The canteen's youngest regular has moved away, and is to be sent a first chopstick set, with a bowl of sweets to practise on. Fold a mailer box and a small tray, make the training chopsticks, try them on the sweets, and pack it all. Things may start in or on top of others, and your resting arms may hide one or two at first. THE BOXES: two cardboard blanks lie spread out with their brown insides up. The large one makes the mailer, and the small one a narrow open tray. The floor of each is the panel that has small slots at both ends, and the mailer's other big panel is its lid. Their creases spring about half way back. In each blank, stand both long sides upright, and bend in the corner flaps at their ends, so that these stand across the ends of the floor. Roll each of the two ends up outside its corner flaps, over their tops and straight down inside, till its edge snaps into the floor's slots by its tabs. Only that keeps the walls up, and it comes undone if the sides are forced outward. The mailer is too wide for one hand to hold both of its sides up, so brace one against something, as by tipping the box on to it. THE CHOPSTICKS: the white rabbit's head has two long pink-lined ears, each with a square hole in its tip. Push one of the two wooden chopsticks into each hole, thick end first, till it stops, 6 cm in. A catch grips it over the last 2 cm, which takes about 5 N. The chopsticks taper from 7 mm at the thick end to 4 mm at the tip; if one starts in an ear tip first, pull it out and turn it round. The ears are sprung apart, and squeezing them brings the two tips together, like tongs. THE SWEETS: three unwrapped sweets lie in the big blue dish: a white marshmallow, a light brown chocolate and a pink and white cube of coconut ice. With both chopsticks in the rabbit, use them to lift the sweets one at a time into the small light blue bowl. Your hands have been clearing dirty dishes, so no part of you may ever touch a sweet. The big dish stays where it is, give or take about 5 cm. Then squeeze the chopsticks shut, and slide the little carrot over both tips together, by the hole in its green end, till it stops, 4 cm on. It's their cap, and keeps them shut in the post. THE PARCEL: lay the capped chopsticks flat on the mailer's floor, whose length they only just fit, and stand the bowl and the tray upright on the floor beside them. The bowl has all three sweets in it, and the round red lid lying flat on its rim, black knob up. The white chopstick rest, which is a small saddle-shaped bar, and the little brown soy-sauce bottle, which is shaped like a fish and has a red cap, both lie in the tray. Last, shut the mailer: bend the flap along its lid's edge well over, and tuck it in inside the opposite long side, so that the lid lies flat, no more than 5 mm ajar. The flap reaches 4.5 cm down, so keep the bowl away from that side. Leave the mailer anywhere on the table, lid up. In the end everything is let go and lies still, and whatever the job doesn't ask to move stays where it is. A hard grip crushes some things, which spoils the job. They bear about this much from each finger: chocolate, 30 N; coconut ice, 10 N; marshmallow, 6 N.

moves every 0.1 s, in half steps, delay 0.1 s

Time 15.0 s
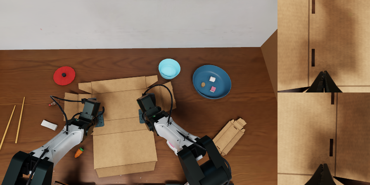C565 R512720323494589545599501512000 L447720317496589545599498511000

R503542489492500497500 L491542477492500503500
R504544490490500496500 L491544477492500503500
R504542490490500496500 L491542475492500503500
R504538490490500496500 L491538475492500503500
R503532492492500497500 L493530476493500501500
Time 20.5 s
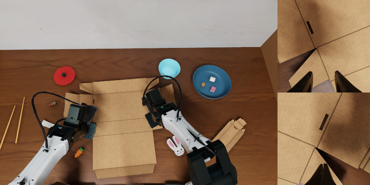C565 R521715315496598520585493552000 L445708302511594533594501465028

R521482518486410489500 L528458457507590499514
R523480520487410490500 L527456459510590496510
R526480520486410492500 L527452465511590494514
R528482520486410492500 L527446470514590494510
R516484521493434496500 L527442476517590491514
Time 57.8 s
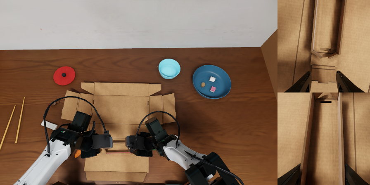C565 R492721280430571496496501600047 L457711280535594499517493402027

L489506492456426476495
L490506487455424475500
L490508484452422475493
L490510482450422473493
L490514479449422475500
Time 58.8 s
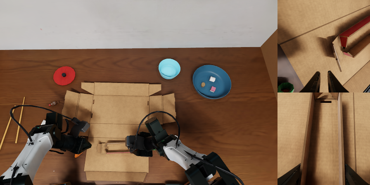C565 R492721280430571496496501600047 L445713281557582500579445473009

L510526482466452480500
L516532484479472485500
L523536483486486489500
L524538482490490490500
L523528480490494490500
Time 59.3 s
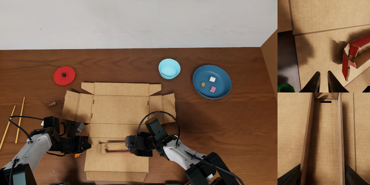C565 R492721280430571496496501600047 L444719281562578504579438499009

L521516476489496492500
L520508480491498492500
L518506482493498493500
L517506483494498492500
L515506482496498493500
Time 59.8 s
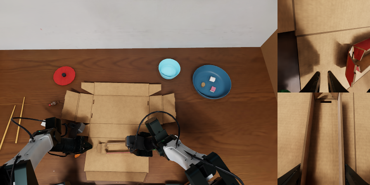C565 R492721280430571496496501600047 L445721281562578503578437502009

L515506482496498493500
L515506482494498494500
L515504482494498494500
L514504483496498493500
L514504483496500493500
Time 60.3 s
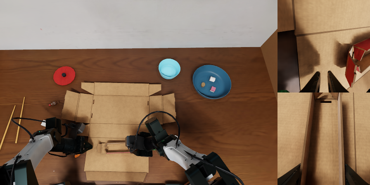C565 R492721280430571496496501600047 L445721281563578503578437503009

L514504483496500493500
L514504483496500493500
L514504483496500493500
L516504484496500493500
L517504483496500493500
L514504483496500493500
L514504483496500493500
L514504483496500493500
L514504483496500493500
L514504483496500493500
L517504483496500493500
L517504483496500493500
L514504483496500493500
L514504483496500493500
L520506477494500492500
L525508472493500490500
L528508466493500487500
L525506472494498489500
L521504479494498492500
L517502483496498493500
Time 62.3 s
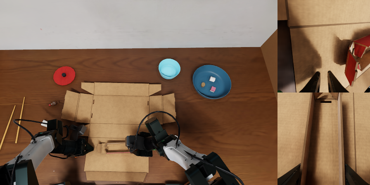C565 R492721280430571496496501600047 L447722278564577502577436504009

L516502484496498493500
L511500489497498494500
L507500493499498496500
L504498499500500497500
L503498500
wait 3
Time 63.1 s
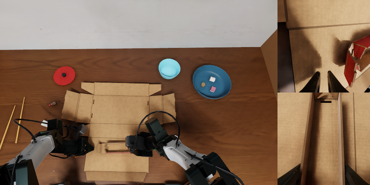C565 R492721280430571496496501600047 L447721279564577502577436504009

hold
hold
hold
hold
hold
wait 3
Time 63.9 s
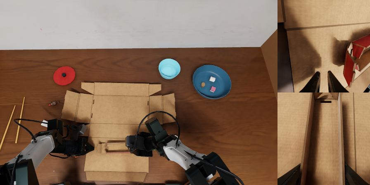C565 R492721280430571496496501600047 L447721279565576502576435503009

hold
L510498499501500496500
L518498499501500490505
L528496497499500484505
L533498496499500482500
L535496490496500482507
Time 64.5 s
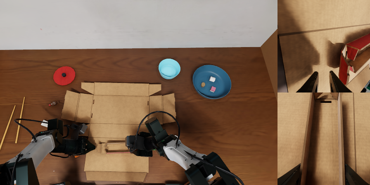C565 R492721280430571496496501600047 L449720280568573503573431502013

L537496489494498480507
L535496487494498483500
L532494487493498484500
L531492486494498486500
L531492489494498486500
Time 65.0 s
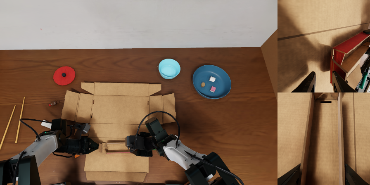C565 R492721280430571496496501600047 L454719281575566504566425501019

L530494487494498489500
L530492487493498490500
L530492487493498493500
L527492487494498494500
L525492489
